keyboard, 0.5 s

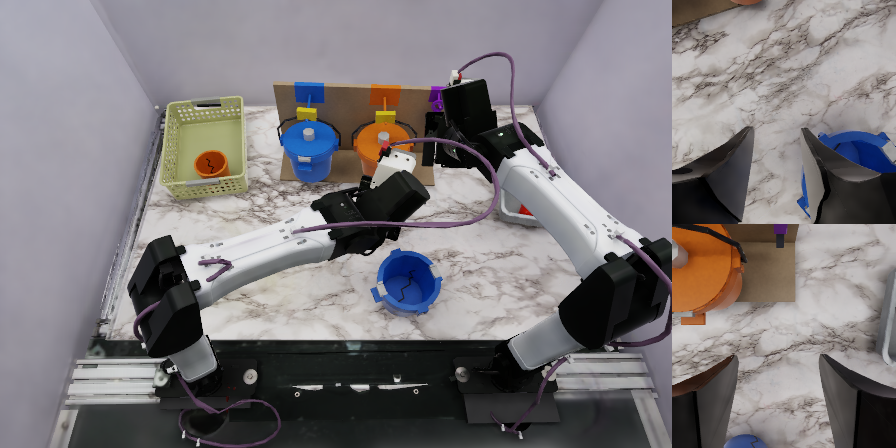R 229 619 516, 6 67 74, 100 -3 -5, 66. L 89 650 386, 26 63 73, 94 0 -33, 39. Camera 852, 0 87 49, 100 0 0

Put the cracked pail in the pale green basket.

R> d46 r2 s27 k6 q1 L> d38 f14 s36 e3 x1
